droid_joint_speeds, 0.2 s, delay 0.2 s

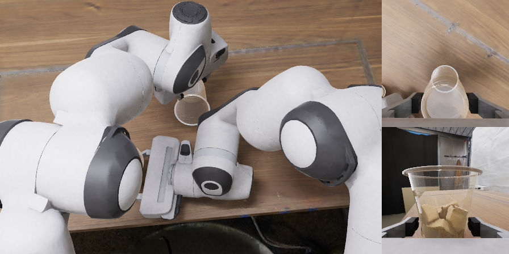R joints -3 45 30 -130 123 122 -138, 406 136 54, 23 96 -17, 97 -24 -2, 77. L joints -10 35 -17 -102 13 136 -21, 595 -25 125, -1 -1 -100, 55 -83 0, 64. Camera 4 39 1145, 43 -4 -90, -10 -99 0

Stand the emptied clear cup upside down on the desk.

[0.00, 0.01, 0.01, 0.01, 0.00, 0.01, -0.01, 0.01, 0.01, 0.01, -0.01, 0.01, 0.01, 0.00, -0.01, 0.19]
